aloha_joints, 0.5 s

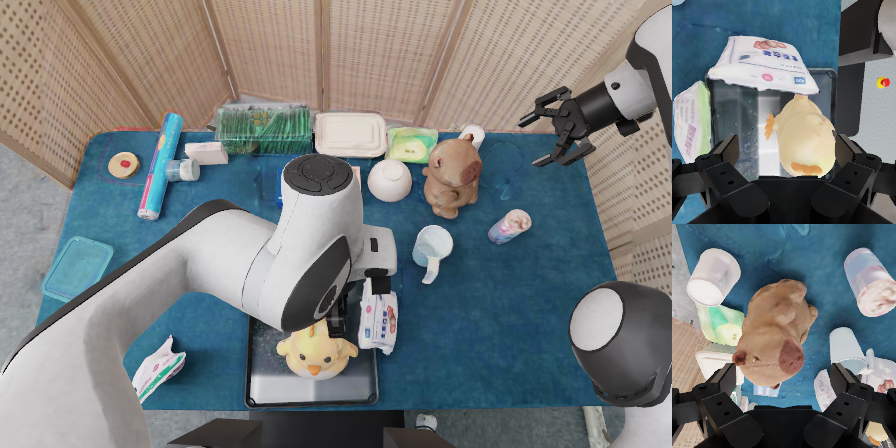R joints -26 49 7 -57 25 87 9, 688 -398 233, -9 57 -82, -98 -20 -4, 85. L joints -31 -8 -2 -136 -14 118 16, 342 -21 236, -25 -9 -96, -96 -7 26, 85. Camera 251 -15 873, 35 1 -94, 5 -100 1
[-0.539, -0.144, -0.031, -2.377, -0.242, 2.053, 0.273, 1.00, -0.460, 0.851, 0.119, -0.990, 0.433, 1.516, 0.155, 1.00]

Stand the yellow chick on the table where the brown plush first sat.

[-0.530, -0.260, -0.044, -2.499, -0.189, 2.023, 0.236, 1.00, -0.460, 0.851, 0.119, -0.990, 0.433, 1.516, 0.155, 1.00]
